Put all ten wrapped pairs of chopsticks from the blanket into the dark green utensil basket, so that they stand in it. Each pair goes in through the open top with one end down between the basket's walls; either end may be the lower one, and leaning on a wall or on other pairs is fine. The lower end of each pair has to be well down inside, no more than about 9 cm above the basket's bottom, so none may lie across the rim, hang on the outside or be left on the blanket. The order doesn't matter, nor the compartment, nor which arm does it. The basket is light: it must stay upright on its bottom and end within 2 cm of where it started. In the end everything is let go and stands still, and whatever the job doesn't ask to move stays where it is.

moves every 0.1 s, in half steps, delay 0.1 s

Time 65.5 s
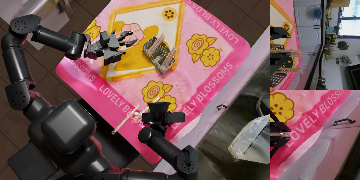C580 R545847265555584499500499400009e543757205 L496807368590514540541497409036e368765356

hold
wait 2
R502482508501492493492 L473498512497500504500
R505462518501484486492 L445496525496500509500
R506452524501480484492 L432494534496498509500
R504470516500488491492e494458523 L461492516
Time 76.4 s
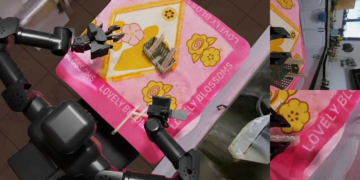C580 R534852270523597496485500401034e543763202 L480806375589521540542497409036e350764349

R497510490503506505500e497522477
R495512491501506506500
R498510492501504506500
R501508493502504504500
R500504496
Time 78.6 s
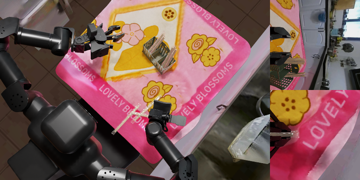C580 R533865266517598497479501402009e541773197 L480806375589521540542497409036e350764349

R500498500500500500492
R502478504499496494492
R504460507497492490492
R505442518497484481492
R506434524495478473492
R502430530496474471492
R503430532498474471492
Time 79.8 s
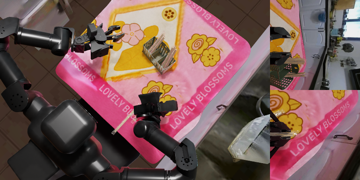C580 R535835278555583505512498401009e542755212 L480806375589521540542497409036e350764349

R504422550506474469492e483428541
R504422554507474471492e478422543
R505420556509474470492
R505420561512476471492
R503424562510476472492
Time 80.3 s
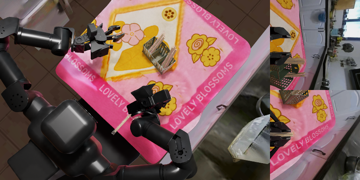C580 R536817291571566525534499406009e538740220 L480806375589521540542497409036e350764349

R506426567513476473492e469436528
R507426569515474474492e466434529
R509428568515476472492
R508430570517476473492
R506438576518476475492
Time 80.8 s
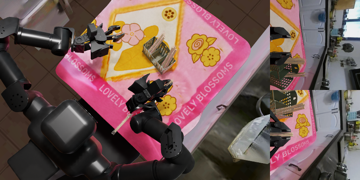C580 R537799308575545548554500416009e532728226 L480806375589521540542497409036e350764349

R508442575519478476492e478478527
R509452572518478479492e481486528
R511456567519480481492
R509472547513488486492
R508480550514486488492
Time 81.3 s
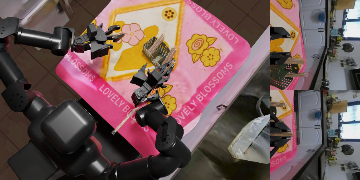C580 R538786326570522568569502428009e529725232 L480806375589521540542497409036e350764349

R506478562519480485492
R510486545514488488492
R509494538511490492492
R506492545514488493492
R508496541511488492492
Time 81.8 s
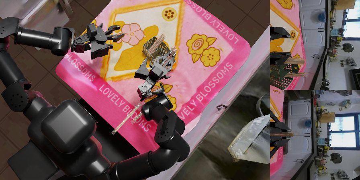C580 R539782337563507578578503437009e528729236 L480806375589521540542497409036e350764349

R506500533510490493492e513536507
R505500518507496496492e513528500
R506502515
R502500517502498499492
R502500517
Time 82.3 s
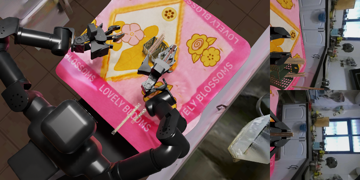C580 R541781344558498582582504442009e530736239 L480806375589521540542497409036e350764349

R501502515502498499492
R501500515504498498492e505518502
R501500515e507520501
R505502513503498501492
R503500510
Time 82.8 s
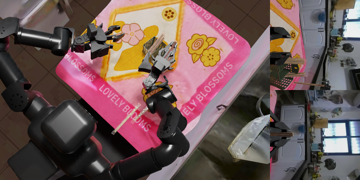C580 R541781348556496583583504444009e531739240 L480806375589521540542497409036e350764349

R502500504
hold
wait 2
R500528500
R498558501
R496582497
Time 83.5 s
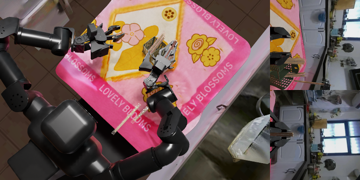C580 R541783349556494583583505445009e531742241 L480806375589521540542497409036e350764349

R493584495e509572509
R493578495e510574502
R496580493
R495578491
R492570493
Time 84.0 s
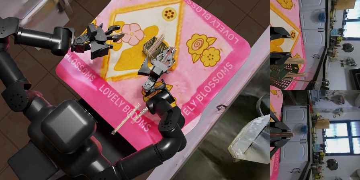C580 R540801348556495583583505445009e532757243 L480806375589521540542497409036e350764349

R493558495e501554497
R494546497e502552492
R501528497500502500520
R502512499500502500520
R500500500500500500516
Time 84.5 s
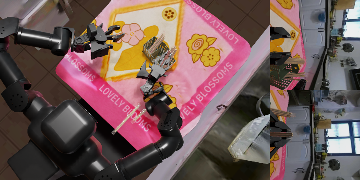C580 R539812347556495583583504444017e531767244 L480806375589521540542497409036e350764349

R498500501500500500505
hold
hold
hold
R487500480495500503500
R475498461491500505500
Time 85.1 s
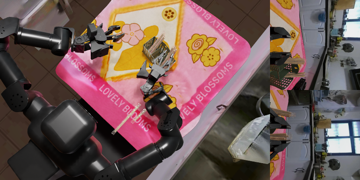C580 R538812346556496583583504444027e532767243 L480806375589521540542497409036e350764349

R469500451481502512500
R473502449471504518500e526446455
R475502452468504521500e524446451
R479500457469504523500
R481506460469504523500
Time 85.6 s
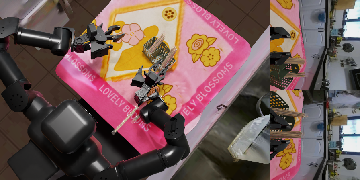C580 R532815334558522578580502440027e536757235 L480806375589521540542497409036e350764349

R484510461471504522500
R486516460471506522505
R487522459472506524505
R490526460472504524506e511490460
R494532458472506524500e511496460
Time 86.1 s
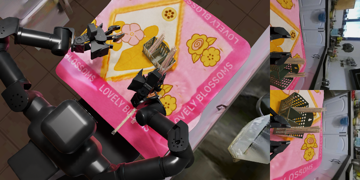C580 R529822323553555564576501436031e538747227 L480806375589521540542497409036e350764349

R494536458473506526500
R493544456471506527500
R498546458473506526500
R503548458475508525500
R503552455473508526500
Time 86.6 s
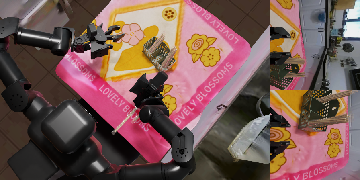C580 R527834311540581543573501431033e540747221 L480806375589521540542497409036e350764349

R502554456473508526500e506522486
R505532475485504515500e506520490
R501532477487506514500
R499536473483506518500
R501538472483504518500
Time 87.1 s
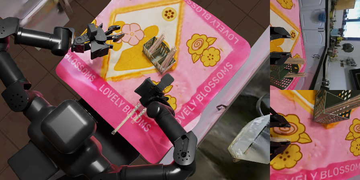C580 R527845302526593525569500428033e541750219 L480806375589521540542497409036e350764349

R503530480489504513500
R501526484493504508500
R499522485494502506500
R499518485494500506500
R499514489496500505500
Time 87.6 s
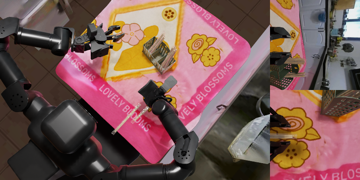C580 R527851298518597516567500426033e541752219 L480806375589521540542497409036e350764349

R500514491496502505500e502516495
R500514491496502505500e503516494
R500512491496502505500
R501510493
R502506495
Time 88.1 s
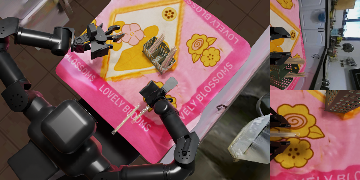C580 R527854296514598512567500426033e541754219 L480806375589521540542497409036e350764349

R501504497
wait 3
R498522496499502503500
R496542493498504505500
R495548491
R497544495
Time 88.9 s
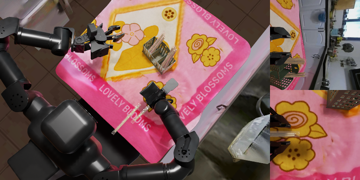C580 R526860295512599512566501425033e541756220 L480806375589521540542497409036e350764349

R499530498
R499520498e500520500
R500510500500500500466e501514497
R497504499500502500466
R499498498500500500477
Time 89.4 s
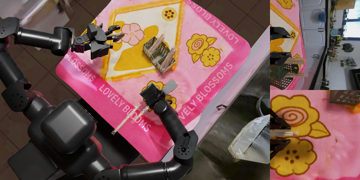C580 R526865294513599511565500424017e541760221 L480806375589521540542497409036e350764349

R496498497501500502492
R497498499501500502492
R498498501500500500492
R499476503504498495492
R499456507507498492492
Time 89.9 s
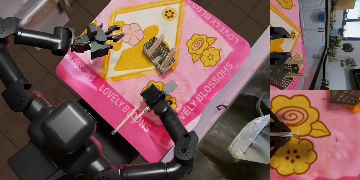C580 R526865294512599511565501424010e541760220 L480806375589521540542497409036e350764349

R499428516516496483492
R500410525524494476492
R494400531527492474492
R495398534527492474492e503490467
R495396541527492474492e502496474
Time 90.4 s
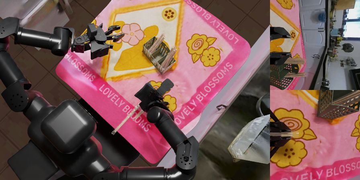C580 R527846299530591528569500427010e542754214 L480806375589521540542497409036e350764349

R495398546528494476492
R495398550528492476492
R501396554530492475492
R504396559530494475492
R503400562528494476492
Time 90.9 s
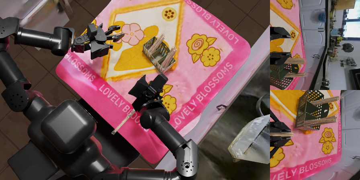C580 R527820311546573551573501432010e542751212 L480806375589521540542497409036e350764349

R504404568528492476492e497498520
R508408570531494477492e498504522
R512418573532494479492
R512424575529494478492
R515432576529496478492
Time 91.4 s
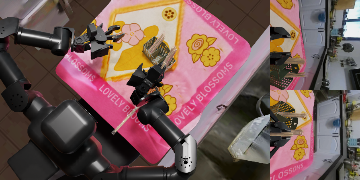C580 R530798328555545570577503437010e541750218 L480806375589521540542497409036e350764349

R516438577530496480492
R518456572528496481492
R518466568525496482492e491534539
R513482550517496489492e494534528
R514490544518498491492
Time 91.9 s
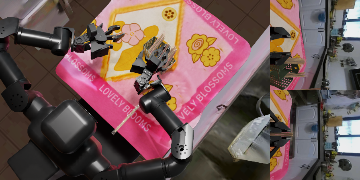C580 R533784346557517580581504441010e539753228 L480806375589521540542497409036e350764349

R514490543518498491492
R512498539513498491492
R510496531511500492492
R506500520507500496492
R504502516504500498491
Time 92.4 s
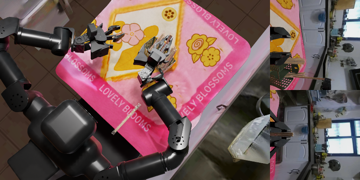C580 R536781356557501582582505443010e537759234 L480806375589521540542497409036e350764349

R505502518504500498492
R503500519
R503500514504498498492
R504498512e497514506
R504502512
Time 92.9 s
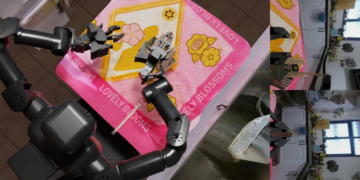C580 R537781359556498583583505444010e535760237 L480806375589521540542497409036e350764349

R503500514502500499492
R501498511
R500500504
hold
hold
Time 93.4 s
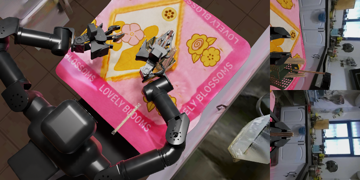C580 R538782361556497583583505444010e534763239 L480806375589521540542497409036e350764349

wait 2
R492524502502500499492
R485550501504500498492
R485578497
R490586494
R494582492
R494582492e487562498
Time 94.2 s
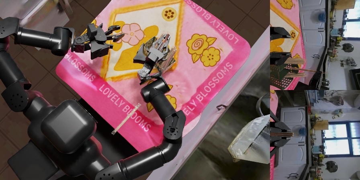C580 R535794361556494583583505445010e532771241 L480806375589521540542497409036e350764349

R494582492e486566496
R496578493
R494560494
R495548496
R496530497498500501520
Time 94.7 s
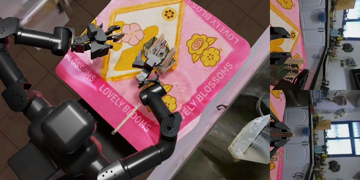C580 R533810360556495583583505444010e529783241 L480806375589521540542497409036e350764349

R499514498498500501520
R500502500500500500516
R500500500500500500505
hold
hold
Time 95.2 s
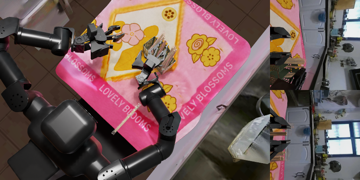C580 R533813359556495583583505444027e529784241 L480806375589521540542497409036e350764349

hold
R495498478495500503500
R488494456489500506500
R492496438481502510500e540472443
R495500430476502515500e541470433
R498498445482502514500
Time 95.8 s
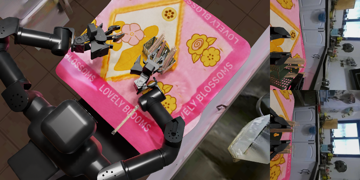C580 R531814350557508582582504443027e533780234 L480806375589521540542497409036e350764349

R498500445482502514500
R499508435478502514500
R502506436480502513500
R500510436481502512500
R498516431480502513500
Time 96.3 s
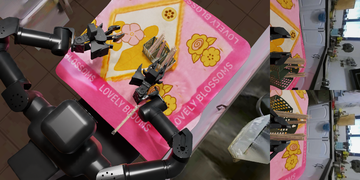C580 R531817335556530577580504441027e540774221 L480806375589521540542497409036e350764349

R497518429478502514500
R494518433479502516505e508494442
R492520434481502515505e506498443
R489524433481502515500
R485528433479502516500
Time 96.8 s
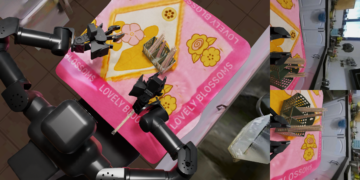C580 R529823318551551569579503439031e542770208 L480806375589521540542497409036e350764349

R484528436479504516500
R483526443481504515500
R477528444479502516505
R473532444477502517505
R475528452481502515500
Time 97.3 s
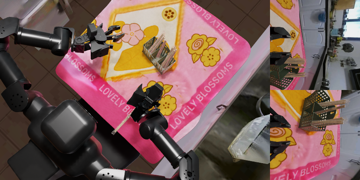C580 R524831302544571556577502436034e542768200 L480806375589521540542497409036e350764349

R469530455481504515500e499510489
R462536454477504517500e497514495
R464532462482502517500
R461532469482502517500
R454538468476504519500
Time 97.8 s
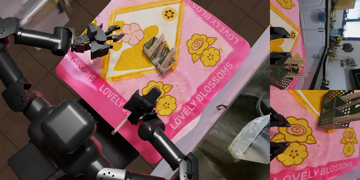C580 R516840291534585540575501434035e542770199 L480806375589521540542497409036e350764349

R459532474481502515500
R461530482482502514500
R458534481480504517500
R460532485482502517500
R480516492491502509500
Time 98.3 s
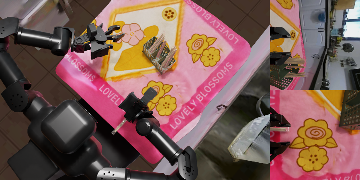C580 R504848285520595523573501432035e542772204 L480806375589521540542497409036e350764349

R484514495494502506500
R482516496494502506500e501494522
R479518495494500506500e500492525
R486514496495500503500
R489510497
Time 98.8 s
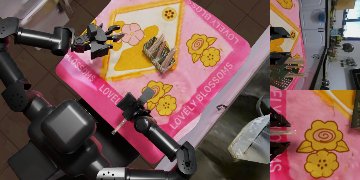C580 R499852284515597518573501431035e542772208 L480806375589521540542497409036e350764349

R490510498496500502500
R491510496495500503500
R491510496e501490515
R491510496496502502500e499488516
R494506497
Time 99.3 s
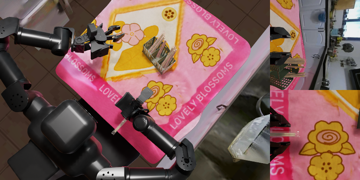C580 R497855283513598514572501431035e542773211 L480806375589521540542497409036e350764349

hold
hold
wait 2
R500518500
R502538499
R500548496
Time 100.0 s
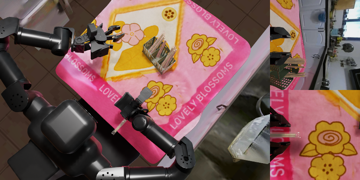C580 R496856283513598514572501431035e541772213 L480806375589521540542497409036e350764349

R500544496
R498532496
R499522498
R499512498498500501464
R502504499498500501464
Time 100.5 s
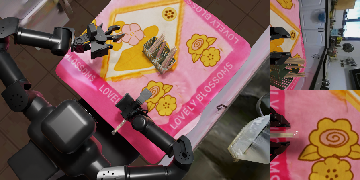C580 R496864283513598513572500431030e541776214 L480806375589521540542497409036e350764349

R500502500498500501475
R500502500500500500492
R499502498500500500492
R501502497500500500492
R504480503504500498492
R507458510506500494492
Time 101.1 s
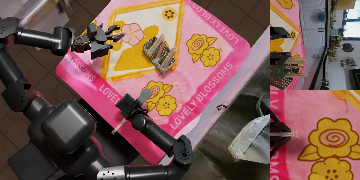C580 R496864283512598513572500431009e541776214 L480806375589521540542497409036e350764349

R516422530518498483492
R523400544528496476492
R523398549530494475492
R523404549530494475492
R525404552532496474492
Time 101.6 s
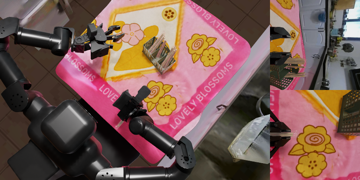C580 R501845291528591531574500433009e542770213 L480806375589521540542497409036e350764349

R526402554533496476492
R529400559531496477492
R533400562530496475492e501458511
R536400567532496474492
R538404568530496475492
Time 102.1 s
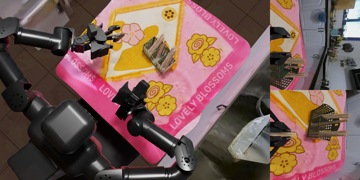C580 R507824303542574552577502436009e542763214 L480806375589521540542497409036e350764349

R542408571531496477492
R542408575532496479492
R543414577531498477492
R544414579531498477492
R545422580532498479492
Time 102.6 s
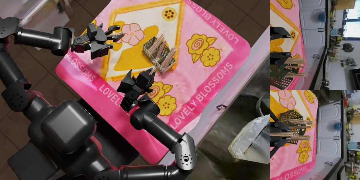C580 R517802321552548570579503439009e542757218 L480806375589521540542497409036e350764349

R548426583532498479492
R544444574528498481492
R538458564524500485492e493524526
R534470556520500487492e493530526
R532478556520500487492
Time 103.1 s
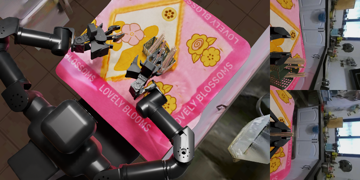C580 R528785342556516581582504442009e540758225 L480806375589521540542497409036e350764349

R531484549519500488492
R524492541516500492492
R522494533512500493492
R515498524507500496492
R512498519505500497492
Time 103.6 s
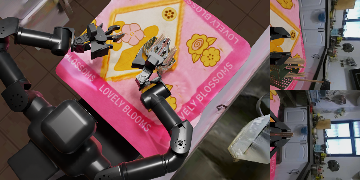C580 R534781353556500583583505444009e538763231 L480806375589521540542497409036e350764349

R509498518
R510500515
R509498513504500498492e496516505
R507496512e496516505
R507500512
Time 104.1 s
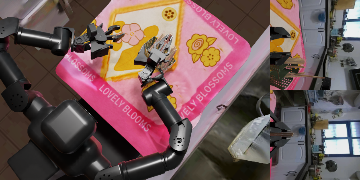C580 R536781356556497583583505444009e537765234 L480806375589521540542497409036e350764349

R507498512
R505498509502500499492
R503498505
hold
hold
